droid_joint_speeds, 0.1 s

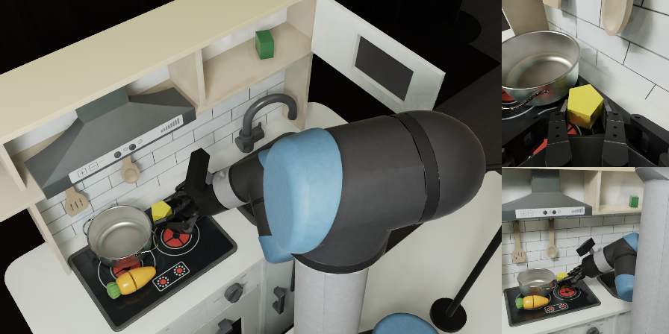R joints -204 -81 144 -177 -41 -59, 497 130 24, 55 58 -61, 72 -69 0, 35. Camera -91 380 914, 50 -40 -77, -62 -78 0

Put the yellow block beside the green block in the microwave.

[-0.08, -0.25, 0.01, 0.32, 0.03, -0.11, 1.00]
